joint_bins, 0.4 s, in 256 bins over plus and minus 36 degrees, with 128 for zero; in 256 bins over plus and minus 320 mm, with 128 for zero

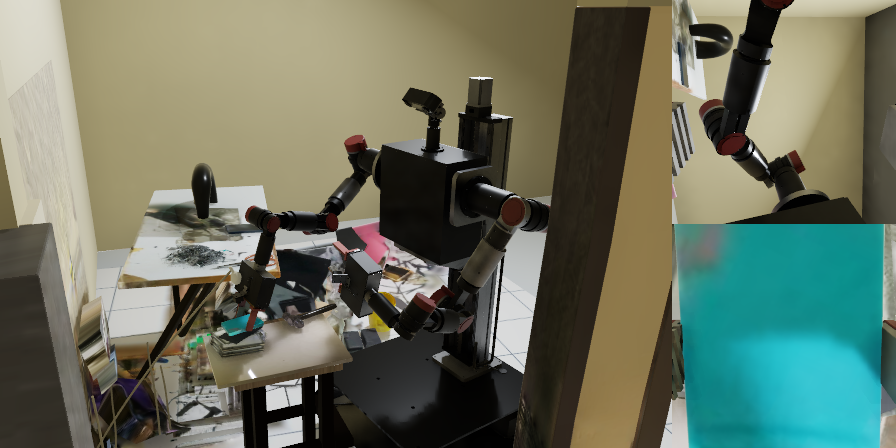R joints 158 -115 -80 -38 -24 87 13, 628 -104 68, 34 0 -94, 0 -100 0, 67. L joints -109 -108 77 -102 -88 99 -29, 451 106 298, 1 -97 26, 0 26 97, 70. Torso joints 354. Base. Head -12 53. Camera 1207 1291 904, -50 -79 -34, -84 54 0

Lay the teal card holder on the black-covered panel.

126 128 128 129 128 126 128 203 128 128 128 128 128 128 128 255 128 128 128 128 128 128
